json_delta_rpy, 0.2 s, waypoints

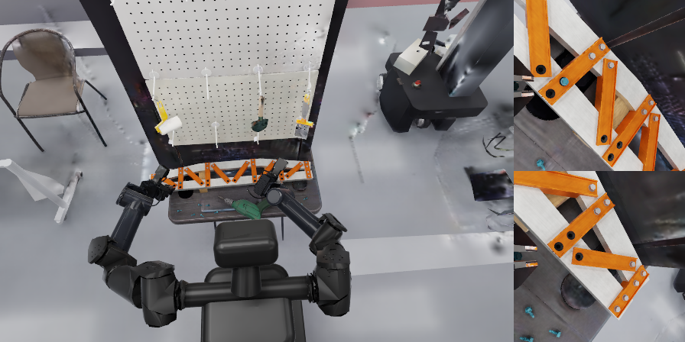R 550 -154 103, 44 -37 -82, -65 -76 -1, 9. L 549 355 102, 47 -35 -81, -64 -76 -4, 9. Camera -129 -26 1452, 49 -2 -87, -5 -100 -1

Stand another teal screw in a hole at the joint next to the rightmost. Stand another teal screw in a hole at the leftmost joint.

{"right": {"position": {"x": 14.4, "y": 27.7, "z": 9.7}, "rotation": {"roll": -6.2, "pitch": -6.9, "yaw": 13.0}, "grip": 0.00}, "left": {"position": {"x": 4.9, "y": 2.1, "z": 7.8}, "rotation": {"roll": -6.5, "pitch": -6.5, "yaw": 11.8}, "grip": 0.00}}
